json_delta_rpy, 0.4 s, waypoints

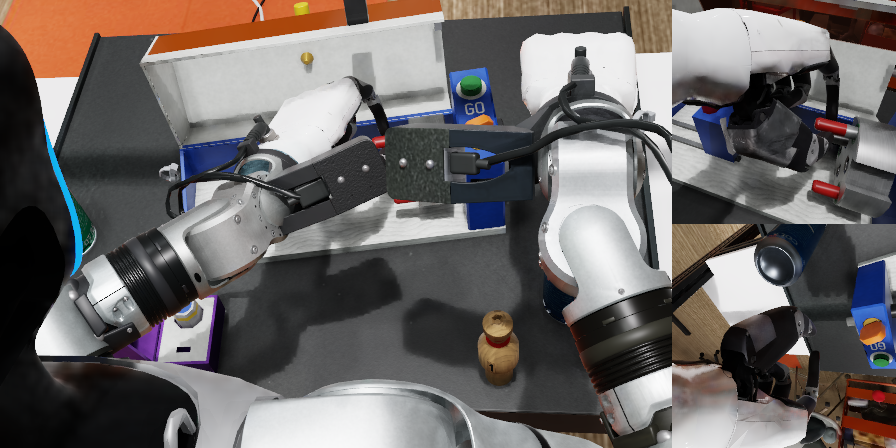R 367 -218 175, 31 11 -94, 95 0 31, 20, tips 11 87 182, 0 122 181, -11 83 117, -28 85 117, -46 87 119. L 421 -84 86, 33 -52 -78, -94 -13 -31, 8, tips 6 -90 180, -4 -117 177, -16 -83 118, -33 -83 117, -51 -87 118. Camera -117 -199 740, 55 19 -81, 11 -98 -16

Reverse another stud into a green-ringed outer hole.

{"right": {"position": {"x": 0.0, "y": 0.0, "z": -0.1}, "rotation": {"roll": 0.1, "pitch": 0.0, "yaw": 0.0}, "grip": 0.28, "thumb": {"thumb_x": 0.0, "thumb_y": 0.8, "thumb_z": -0.3}, "index": {"index_x": 0.0, "index_y": -0.8, "index_z": -0.3}, "middle": {"middle_x": 0.0, "middle_y": 0.0, "middle_z": -0.1}}, "left": {"position": {"x": 1.0, "y": -11.3, "z": -0.1}, "rotation": {"roll": -0.3, "pitch": 0.0, "yaw": -0.1}, "grip": 0.00, "thumb": {"thumb_x": 0.0, "thumb_y": 0.8, "thumb_z": 0.3}, "index": {"index_x": 0.0, "index_y": -0.3, "index_z": 0.1}, "ring": {"ring_x": 0.0, "ring_y": 0.0, "ring_z": -0.1}}}
